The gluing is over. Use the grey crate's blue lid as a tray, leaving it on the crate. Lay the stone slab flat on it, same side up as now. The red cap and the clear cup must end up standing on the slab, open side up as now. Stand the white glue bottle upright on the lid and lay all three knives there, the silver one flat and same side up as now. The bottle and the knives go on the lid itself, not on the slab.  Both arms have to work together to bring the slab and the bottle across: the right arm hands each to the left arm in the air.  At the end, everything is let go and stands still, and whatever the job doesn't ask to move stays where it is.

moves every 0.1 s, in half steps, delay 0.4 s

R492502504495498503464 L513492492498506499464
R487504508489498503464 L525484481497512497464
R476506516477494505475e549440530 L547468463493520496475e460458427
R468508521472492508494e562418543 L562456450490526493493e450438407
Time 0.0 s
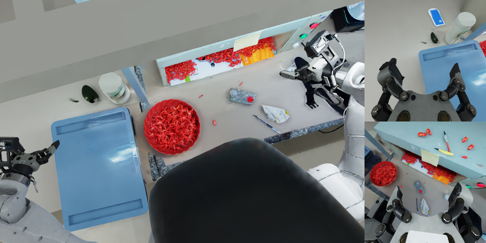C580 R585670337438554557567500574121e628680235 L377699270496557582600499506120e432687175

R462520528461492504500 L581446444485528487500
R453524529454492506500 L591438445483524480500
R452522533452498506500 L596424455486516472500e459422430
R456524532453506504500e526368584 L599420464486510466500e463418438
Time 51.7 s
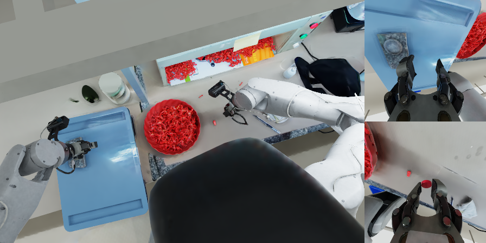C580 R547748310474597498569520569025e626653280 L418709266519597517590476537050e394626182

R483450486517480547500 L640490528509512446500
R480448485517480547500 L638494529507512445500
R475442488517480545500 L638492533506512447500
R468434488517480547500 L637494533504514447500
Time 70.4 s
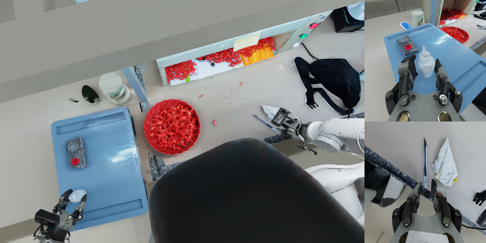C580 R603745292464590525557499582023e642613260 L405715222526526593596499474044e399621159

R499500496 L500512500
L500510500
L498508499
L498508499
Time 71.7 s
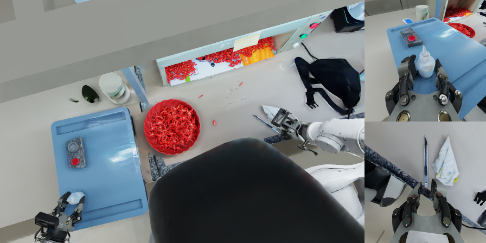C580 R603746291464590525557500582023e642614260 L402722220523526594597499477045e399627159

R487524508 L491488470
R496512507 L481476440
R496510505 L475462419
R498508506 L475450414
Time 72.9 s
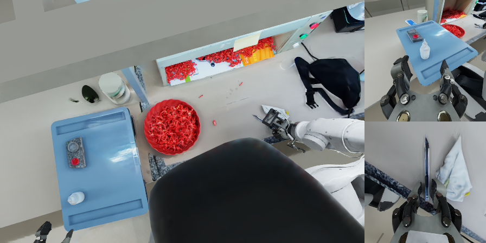C580 R599758294464590525557500582017e643627262 L396708197523527593597498477074e400616157

R500500500500500500491
hold
hold
hold
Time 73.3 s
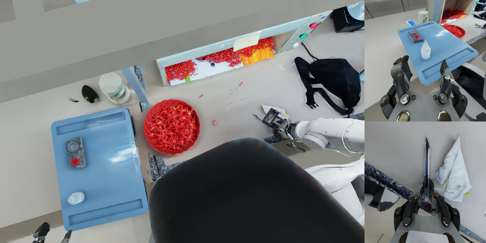C580 R599758294464590525557500582010e643626262 L395707197522527594597499477074e401615156

hold
R500484500
R498468499
R490456484490506505491
R481454469482510509491
R457452451474512515491
R436450438465516518491
R410444440462514521491
R394442450462512520491
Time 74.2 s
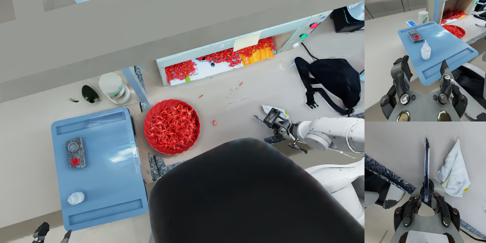C580 R597752292462590521559506581010e643621261 L395707197522527594597499477074e401615156

R382444461467508519491
R376446467471506518491
R371448472476504517491
R368450473478500516491
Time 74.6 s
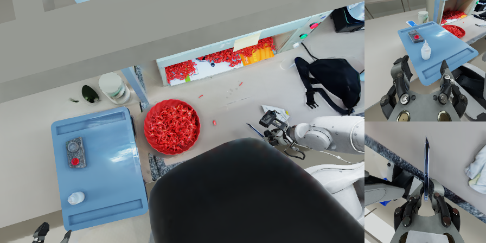C580 R583742279452588502564533569010e643616260 L395707197522527594597499477074e401615156

R366454474483498515491
R363456476485496514492
R359456474489492515492
R357458476493490515492
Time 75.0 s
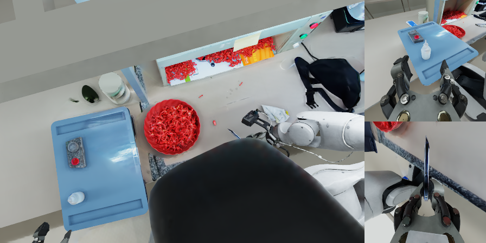C580 R560733272443581487563553557010e643622261 L395707197522527594597499477074e401615156

R357460476498488514492
R355462473500486513492e429648519
R356464471505484512492e406648519
R355466469507482513492
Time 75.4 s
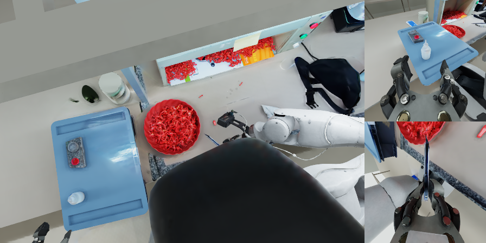C580 R535726267439576477558562553010e640640265 L395707197522527594597499477074e401615156

R356470465512476510492
R356474465516474509492
R358478459521468507492
R363484457526464504492
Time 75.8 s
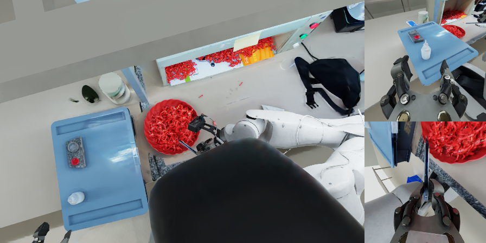C580 R509720262438573473549564559010e625666271 L395707197522527594597499477074e401615156

R364488453535460503492e322512534
R366492451540458500492e319494522
R375496444540456498492
R385500447544456499492
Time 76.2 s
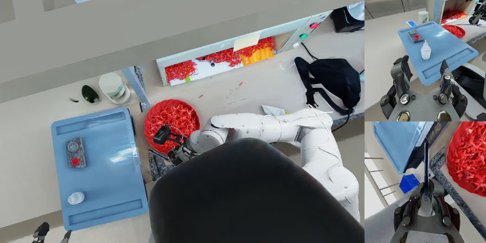C580 R482717255441575470534557575010e597679279 L395707197522527594597499477074e401615156

R400504452545458497492
R414506454544460495492
R432506464535468496492
R446506470528476498492
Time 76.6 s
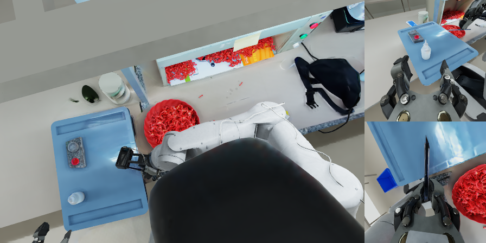C580 R457717246449583476510532594010e563678284 L395707197522527594597499477074e401615156

R469522484518486497492
R485534489509492499492e475490486
R494534498e491498495
R499526502
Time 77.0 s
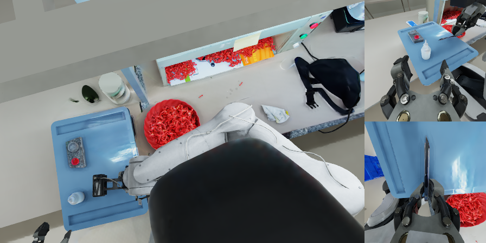C580 R442719237456589488486506599010e540669280 L395707197522527594597499477074e401615156

R499518502
R501516498
R501508498500500500524
R500504500500500500524
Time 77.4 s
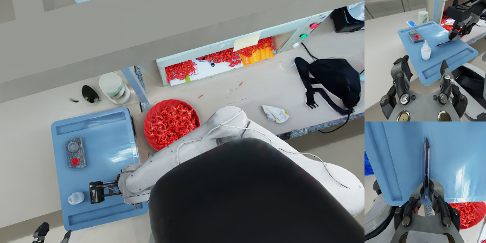C580 R438725235457590491481500598010e534667278 L395707197522527594597499477074e401615156

R500502500500500500519
hold
hold
hold
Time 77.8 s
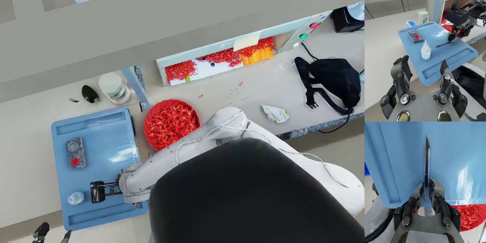C580 R438727235457590491480500598021e535667277 L395707197522527594597499477074e401615156

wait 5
R501484503
R503466503
R519456514499500497500
R535456523497500495500
R562458549496504492500
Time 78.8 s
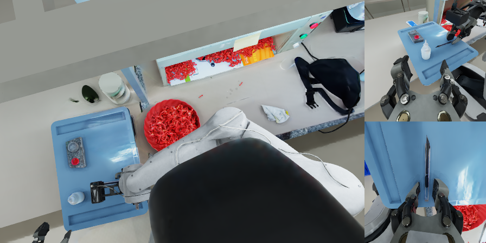C580 R438726235457590491480500598032e535667278 L395707197522527594597499477074e401615156

R582458566494506492500
R597458583496508492500
R603456591497508491500e596452574
R604454596498508493500e604442569
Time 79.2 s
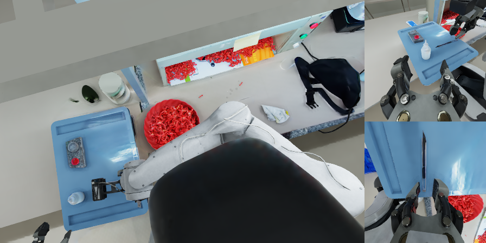C580 R444720238460591491481502598032e538664282 L395707197522527594597499477074e401615156

R599452605501508496500
R600456601501508498500
R600456601501508498500
R600456603500510500500e626446519
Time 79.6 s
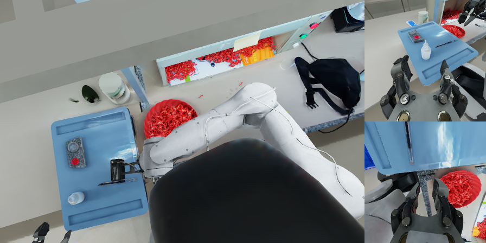C580 R463712253466593488486507599032e555659294 L395707197522527594597499477074e401615156

R595456605500512500500e625440508
R595456612504512501500
R593458609503512503500
R593458609503512505500
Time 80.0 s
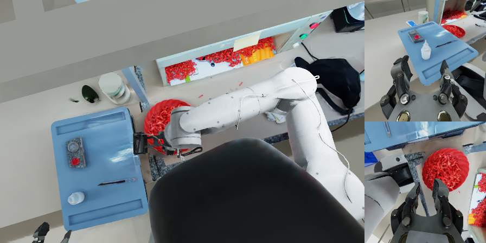C580 R483704272468594489490508599032e578651301 L395707197522527594597499477074e401615156

R593460609503514505500
R590460612505516506500
R588460614504516508500
R585460615504516508500
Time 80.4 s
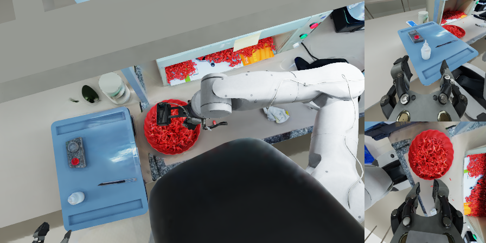C580 R501697293466594492496508600032e601643300 L395707197522527594597499477074e401615156

R585462617504518508500
R583462616504518508500
R580464618503520509500
R578464619503520509500
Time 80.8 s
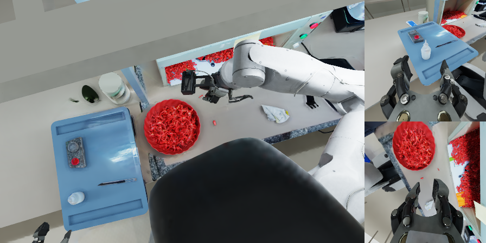C580 R518690314462592496504506600032e617638293 L395707197522527594597499477074e401615156

R576466618502522507500
R573468620502524507500
R571470619503526505500
R569472620503528503500
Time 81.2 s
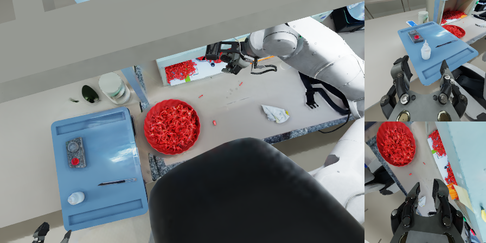C580 R535683338457590503516504599032e624636288 L395707197522527594597499477074e401615156

R566474622504530501500
R557480612503532497500
R548484601502534494500
R528488572502526494500
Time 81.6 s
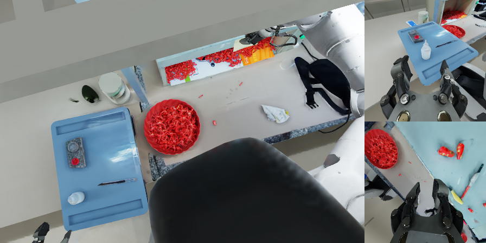C580 R551679362455589512532504595032e622634289 L395707197522527594597499477074e401615156

R518492550501518496500
R503494524501508498500
R495494509
R494494500
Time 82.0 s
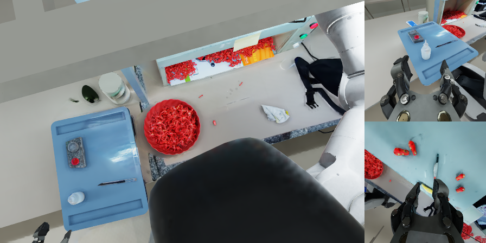C580 R563676384462589523553501585032e614632295 L395707197522527594597499477074e401615156

R496494499
R496496499
R496496499
R498496499
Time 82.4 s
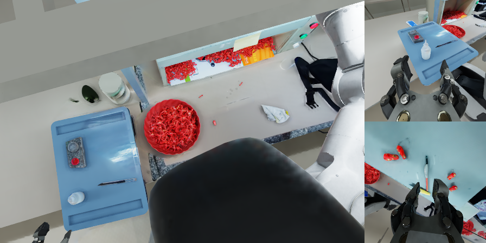C580 R565676389464590525558500581032e610631297 L395707197522527594597499477074e401615156

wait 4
R494516505
R489530509
R481550513
R479562514
R484550510
R491532503
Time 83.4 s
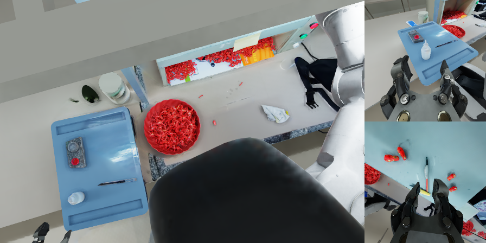C580 R564676389464590526558500581032e609632298 L395707197522527594597499477074e401615156

R495514503
R497512501
R497510503
R497512501e495490503
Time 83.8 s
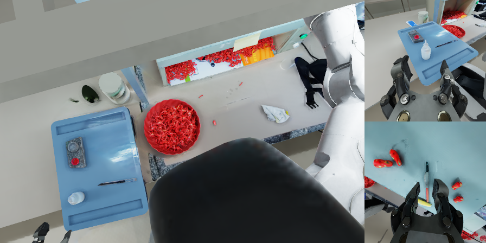C580 R561685392464590526558500581032e606634299 L395707197522527594597499477074e401615156

R497508501500500500468e497490501
R504502501501500498468
R501498503500500500480
R502502501500500500492
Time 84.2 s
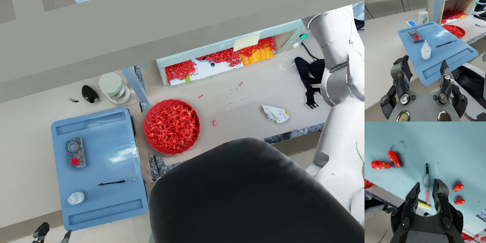C580 R560687392464590525558500582032e605635300 L395707197522527594597499477074e401615156

R500502500500500500492
R498502499500500500492
hold
hold
